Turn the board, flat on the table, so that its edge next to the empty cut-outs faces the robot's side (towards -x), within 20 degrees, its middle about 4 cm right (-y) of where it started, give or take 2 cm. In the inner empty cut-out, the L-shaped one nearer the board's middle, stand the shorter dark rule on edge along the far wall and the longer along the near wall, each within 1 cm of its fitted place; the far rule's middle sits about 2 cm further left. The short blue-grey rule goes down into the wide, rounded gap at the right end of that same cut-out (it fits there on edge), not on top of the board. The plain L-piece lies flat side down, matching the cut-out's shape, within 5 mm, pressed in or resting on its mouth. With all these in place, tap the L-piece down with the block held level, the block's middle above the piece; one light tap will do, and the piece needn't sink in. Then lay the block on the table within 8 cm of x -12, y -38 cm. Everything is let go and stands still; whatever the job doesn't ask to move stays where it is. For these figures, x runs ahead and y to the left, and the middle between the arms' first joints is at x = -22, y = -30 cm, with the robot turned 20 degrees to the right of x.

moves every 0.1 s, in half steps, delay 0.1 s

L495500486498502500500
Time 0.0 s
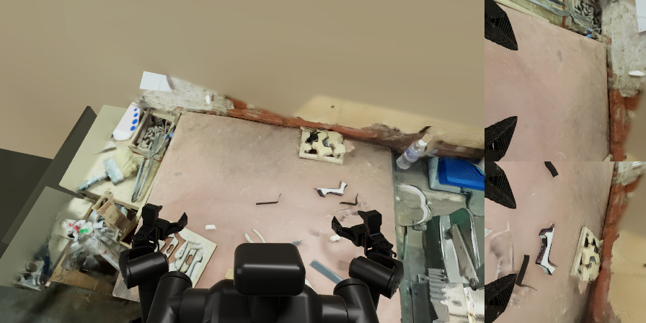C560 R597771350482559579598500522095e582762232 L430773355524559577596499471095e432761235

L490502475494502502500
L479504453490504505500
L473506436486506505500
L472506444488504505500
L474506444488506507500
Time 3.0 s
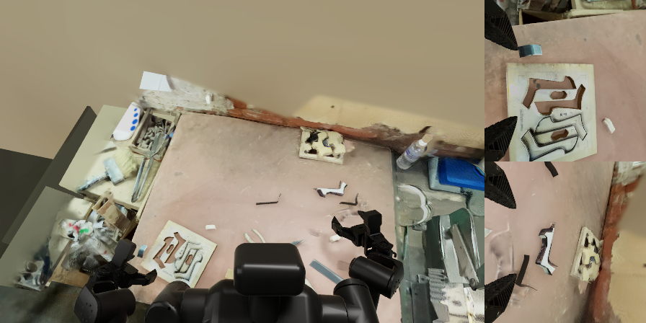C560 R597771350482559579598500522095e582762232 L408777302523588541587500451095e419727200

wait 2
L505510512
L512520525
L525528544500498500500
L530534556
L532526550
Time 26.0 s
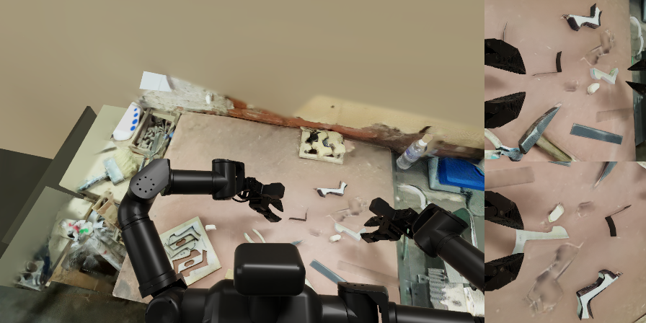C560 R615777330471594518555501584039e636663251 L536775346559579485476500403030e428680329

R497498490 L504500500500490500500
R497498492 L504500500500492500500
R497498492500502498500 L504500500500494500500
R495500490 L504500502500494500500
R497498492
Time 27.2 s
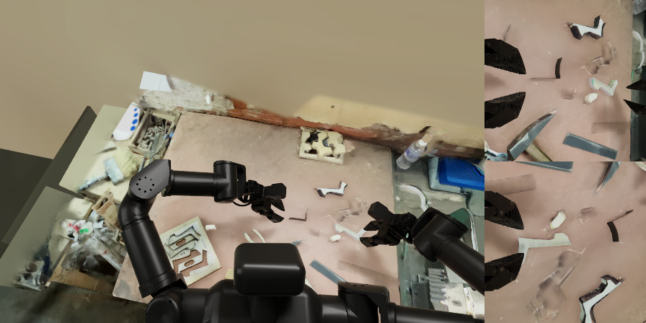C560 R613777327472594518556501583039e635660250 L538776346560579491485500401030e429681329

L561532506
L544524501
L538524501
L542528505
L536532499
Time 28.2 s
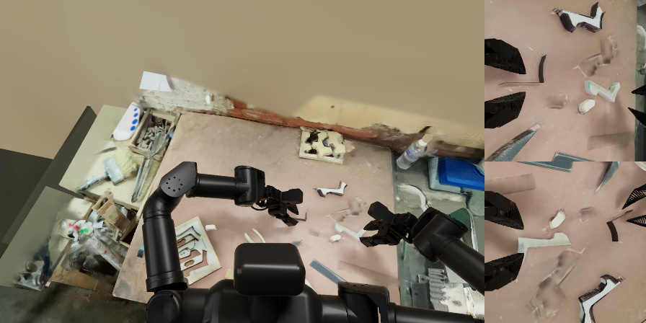C560 R613777327472594518556500583039e635660250 L554788347560579491485500401026e444692333

L500500504500500500478
L500500502500500500495
hold
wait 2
L500486502
L500474502
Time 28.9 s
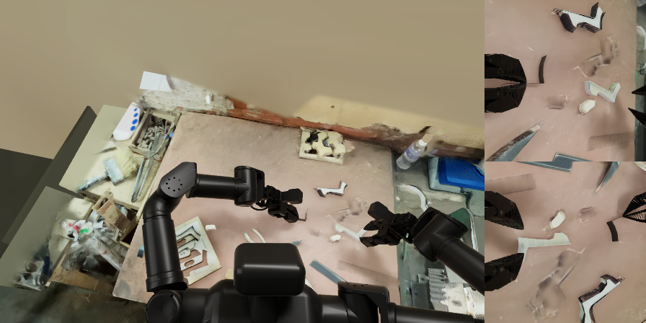C560 R613777327472594518556500583039e635660250 L554788347561579491485500401002e444692333

L500450502
L500434500
L502440502
L502456502
L498480500
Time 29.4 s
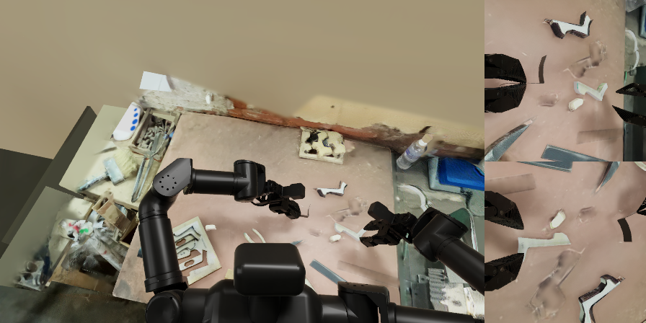C560 R613777327472594518556500583039e635660250 L554777347561579491485500401002e442686333

L498490500e494504498
Le494508500
hold
hold
hold
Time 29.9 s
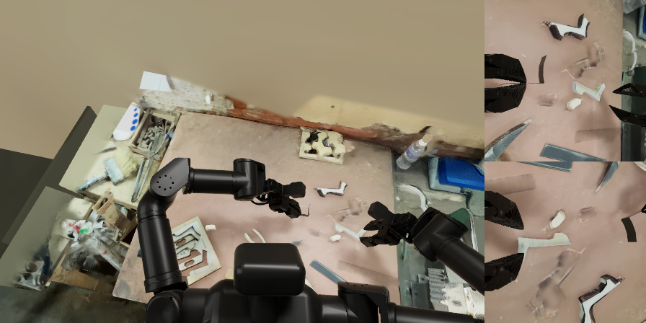C560 R613777327472594518556500583039e635660250 L554774347561579491485501401002e441686333

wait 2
L486500495500506500498
L471500490500512500498
L449500484500518500498
L436500478500522500498
L441500482500520500498
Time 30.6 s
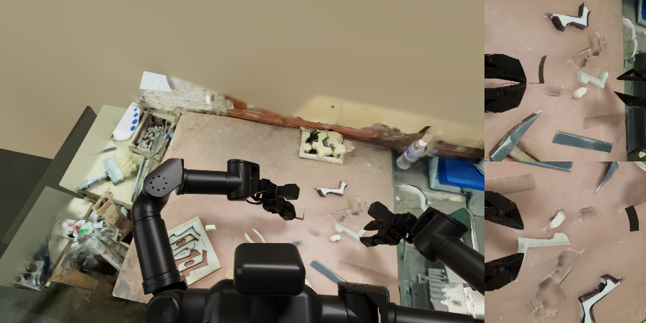C560 R613777327472594518556500583039e635660250 L547774344559579484474500403002e436685331

L440500480500522500498
L434498477500524500498
L430500477500524500498
L432500477500524500498
L430500477500524500498
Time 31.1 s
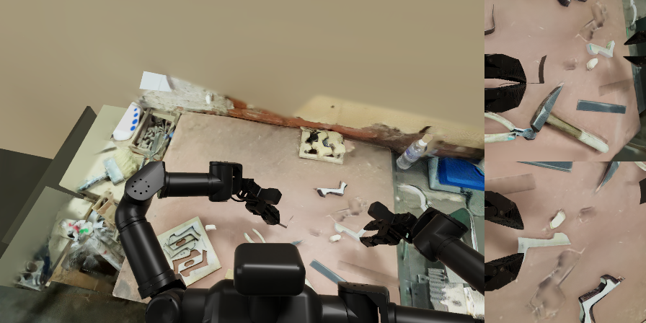C560 R613777327472594518556500583039e635660250 L530775338555579471454500411002e424684327

L430500479500524500498
L432500479500526500498
L432500477500526500498
L434500479502524500498e460510477
L432500479502524500498e462512477
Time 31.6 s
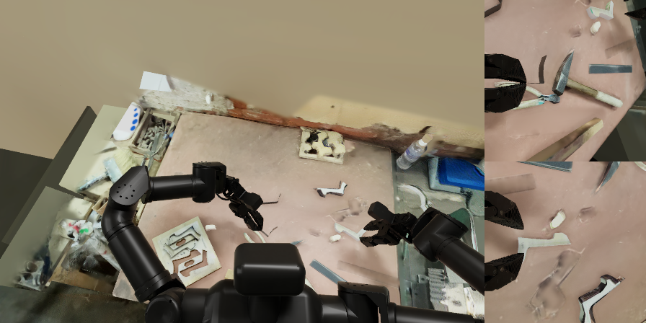C560 R613777327472594518556500583039e635660250 L513775331546579459434500425002e414684323

L434498475500526498498
L438500478498524498498
L439502482498524500498
L434502479500528500498
L447502484500522500498
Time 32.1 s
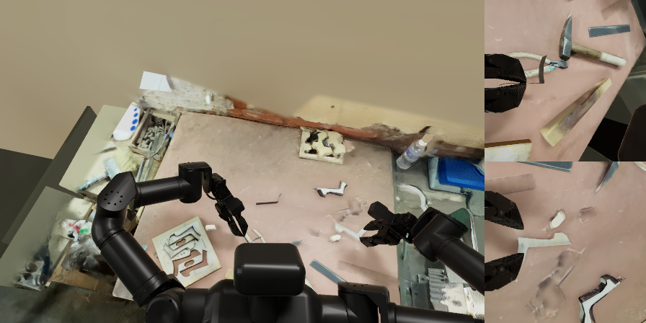C560 R613777327472594518556500583039e635660250 L498774325536579450419500441002e407686318

L447502484500524500498
L436502480500534500498
L457502489500522500498
L461504489500520500498
L447502482500532500498
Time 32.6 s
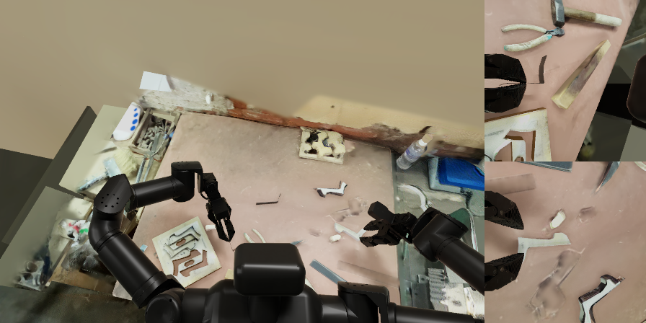C560 R613777327472594518556500583039e635660250 L483774320522579443407500464002e405687316

L441502482500538500498
L445502484500538500498
L451502483500538500498
L455502483500538500498
L459502485500538500498
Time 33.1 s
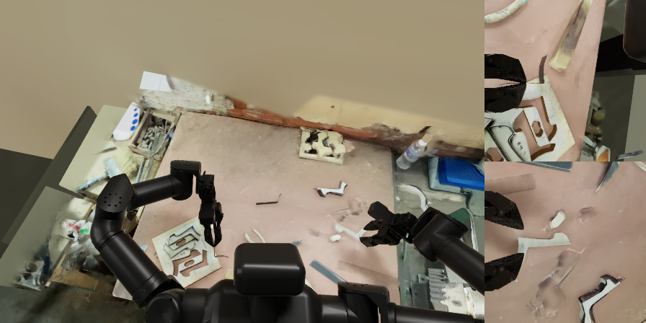C560 R613777327472594518556500583039e635660250 L469774315502579439400500498002e406689317

L459502487498538500498
L461502489498538500498
L465504488500538500498
L467502488500540500498e531480520
L469500488500540500498e536472522
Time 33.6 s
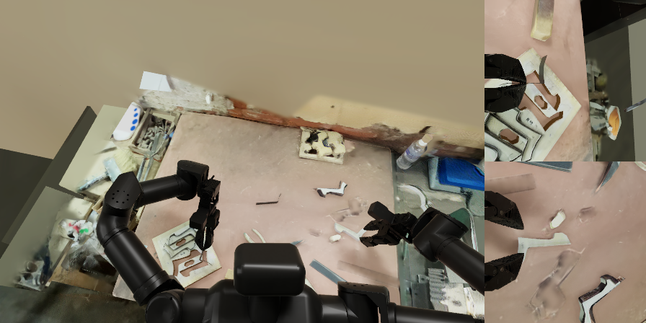C560 R613777327472594518556500583039e635660250 L458775311481579441405501532002e410690320

L467498492500540502498
L471498492500540500498
L473500492500540500498
L477500490500540500498e533478516
L479500489498540500498e537474517
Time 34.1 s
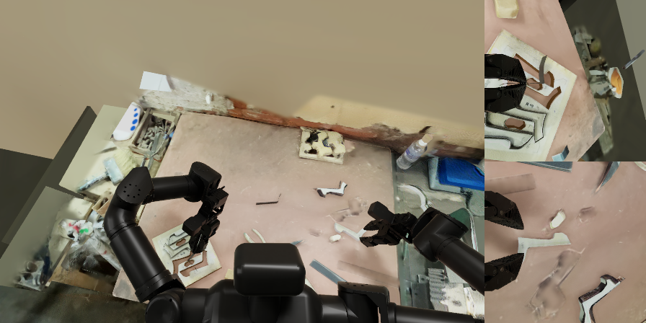C560 R613777327472594518556500583039e635660250 L450775309462579452422500563002e416686324

L475496494500540500498
L477498494500538500498
L479498493500540500498
L483498493498538500498e529486512
L487500493498534500498e529484510
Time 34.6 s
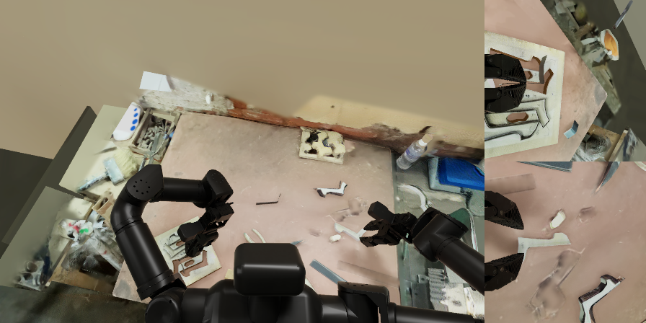C560 R613777327472594518556500583039e635660250 L444775308447579468448500586002e422683327

L488498497500526500498
L490498495500522500498
L490498497500522500498
L492498497500524500498
L496498498498516500498e518486505
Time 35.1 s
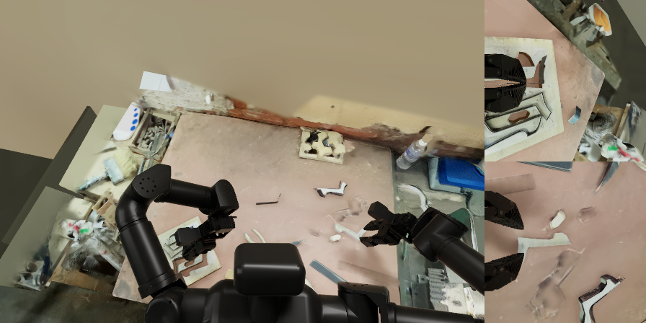C560 R613777327472594518556500583039e635660250 L441775307442579479467500594002e425682328

L496500498498512500498e518486505
L494498502500512500498
L496498498500508500498
hold
hold
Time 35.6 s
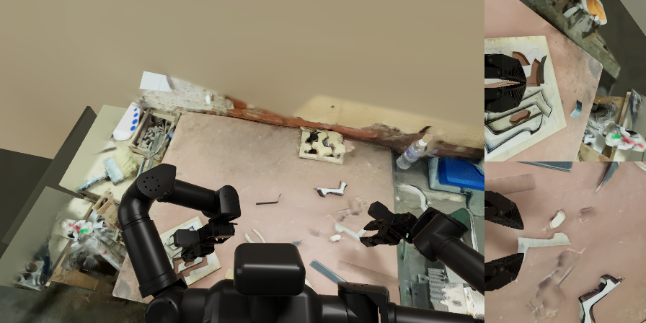C560 R613777327472594518556500583039e635660250 L440775306440579485478501597002e428681329

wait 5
L500518500
L500534502
L502534498
L502524498
L502520500
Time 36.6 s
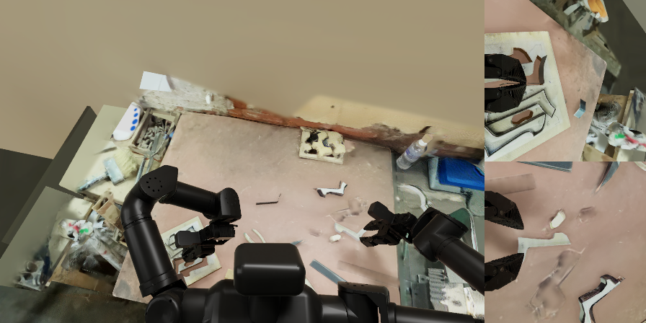C560 R613777327472594518556500583039e635660250 L440780307440579486478501598002e428685329

L502520500
L502522498e508510503
L502520498e510508503
L500512498
L494508498500494500498
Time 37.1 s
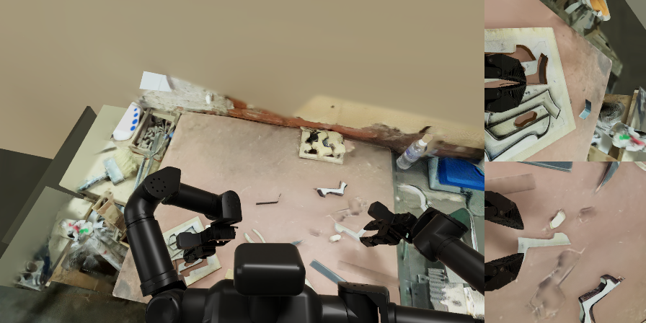C560 R613777327472594518556500583039e635660250 L440784307440579487479500598002e429687330

L490504499500492500498
L490504499500492500498
L490504501498494500498
L490502501498492500498
L492502499500494500498
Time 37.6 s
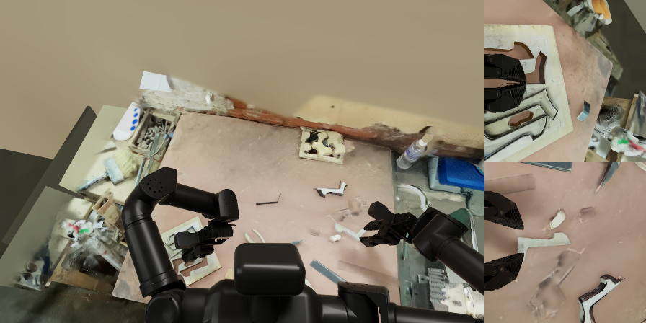C560 R613777327472594518556500583039e635660250 L438785307440579484474500597002e427688329

L494502498
L496504500500496500498e504494502
L498504500e504494502
hold
hold
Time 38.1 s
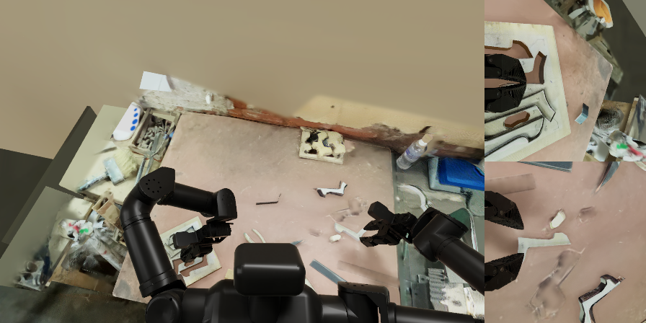C560 R613777327472594518556500583039e635660250 L437786307441579482472500596002e426688329

hold
L500500500500500500514
L500500500500500500508
L500500500500500500506
hold
hold
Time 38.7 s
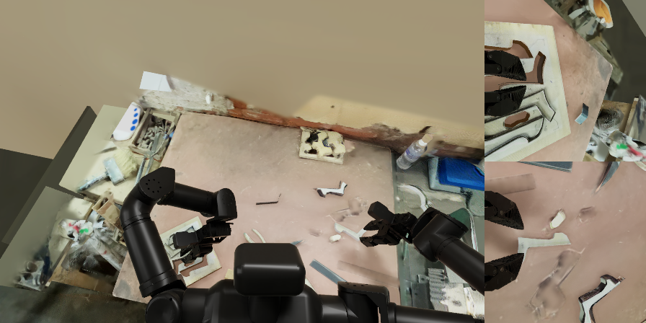C560 R613777327472594518556500583039e635660250 L437786307441579482472500596009e426687329

hold
L500492500
L500486500
L500466500
L498450500
L498450502
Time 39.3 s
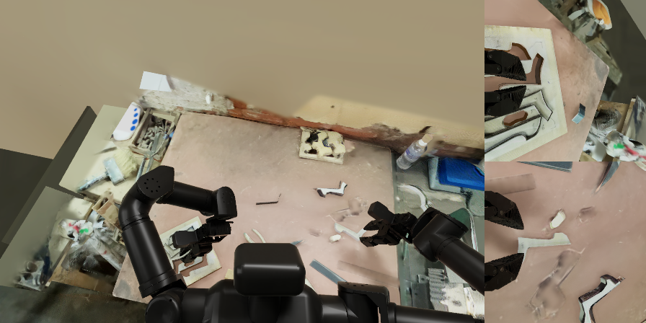C560 R613777327472594518556500583039e635660250 L437781307441579482471500596009e426684329

L498456502
L498476500
L498492500
Le506492502
Le506492502
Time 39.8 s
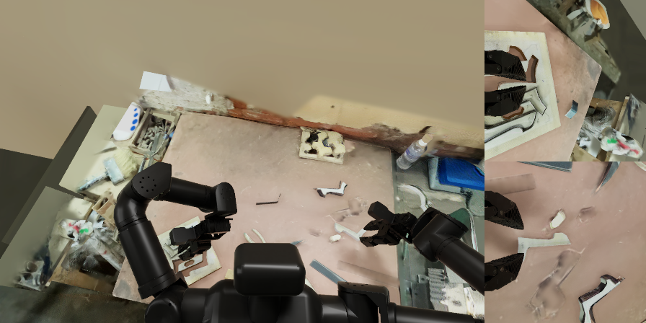C560 R613777327472594518556500583039e635660250 L437775308441579483472500596009e426677327

hold
hold
L510500505498494500500
L523500512500488498500
L542500529502478498500
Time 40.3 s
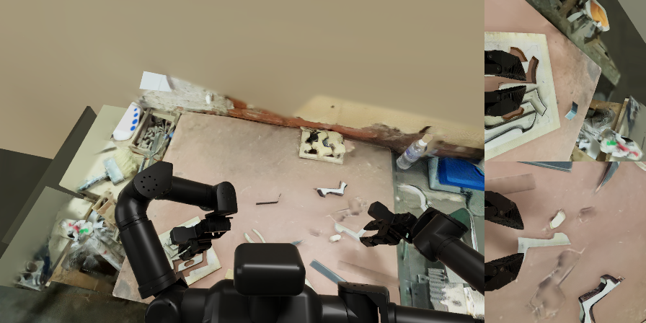C560 R613777327472594518556500583039e635660250 L438774308441579481469500595009e428676328

L557502538502472498500
L542502533502480498500
L542502531502478498500
L555502536502472496500
L549502537502476498500
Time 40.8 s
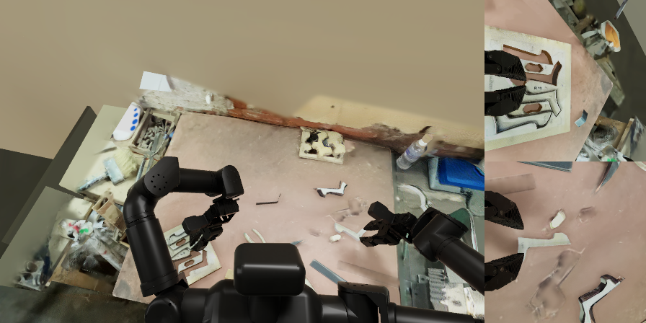C560 R613777327472594518556500583039e635660250 L450774315448580470450500586009e434676330

L549502535502474498500
L557502538502468498500
L545502535504474498500
L545502535504474498500
L555502538502468498500
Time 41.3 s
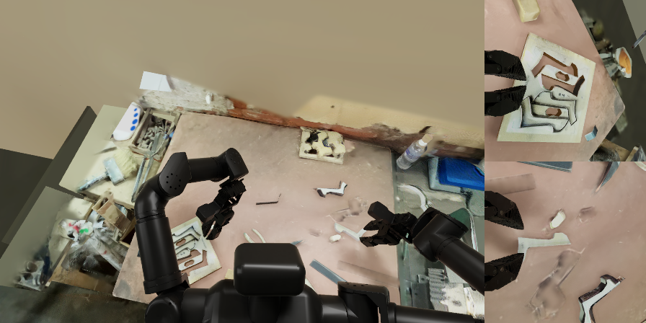C560 R613777327472594518556500583039e635660250 L463774324459582460430500572009e442677332

L540502533502476500500
L536504532504474500500e508518503
L551502535504466498500e502522504
L555504538504460498500
L551504539506460498500
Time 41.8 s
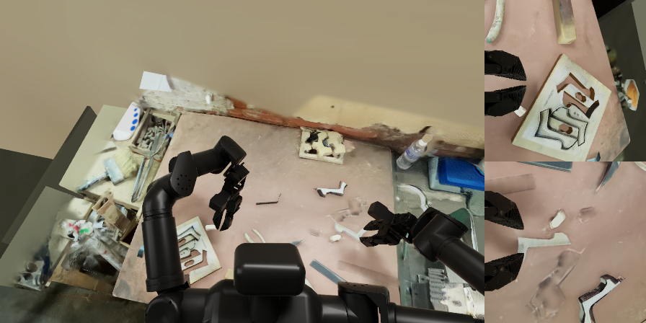C560 R613777327472594518556500583039e635660250 L475774332473583451413501550009e446680333

L545504537506462500509
L545502535506462500509e480516499
L543502535506462500519e470514498
L546500525504460496515
L542500523504460498510
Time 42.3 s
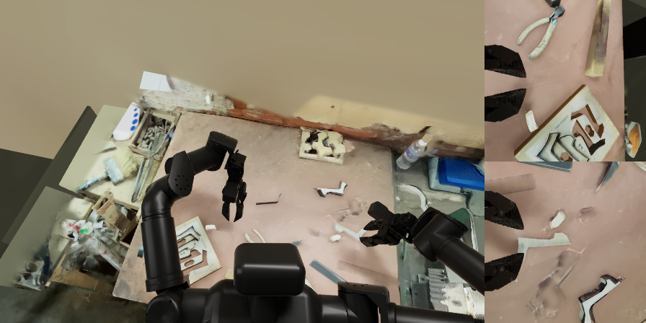C560 R613777327472594518556500583039e635660250 L487775341491585449401499517022e444682333

L538498525506460498500
L532500526506460500500
L530498524506462500500e469488492
L530498522506462502500e467488492
L533496520504462500500
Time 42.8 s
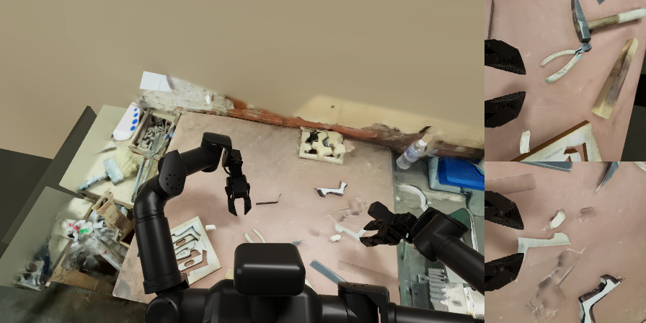C560 R613777327472594518556500583039e635660250 L496775347509587452402499480029e439678331

L531496520506462500500
L526498522506460500500
L523498518506462502500
L521498519506462502500
L521498519506462502500
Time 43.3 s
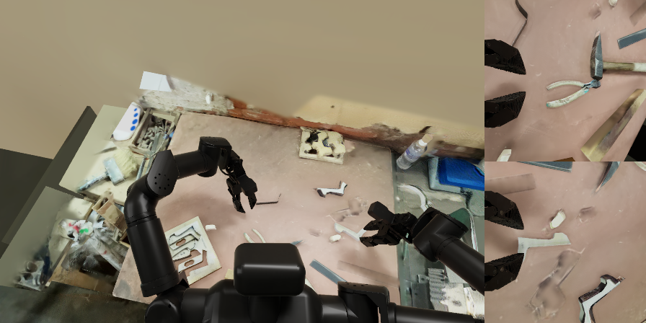C560 R613777327472594518556500583039e635660250 L503775351524589461415499447029e434673329

L517498519506462504500
L519498517506462504500
L519496517506462504500e487482489
L515498517504462504500e487486491
L521496515504462502500
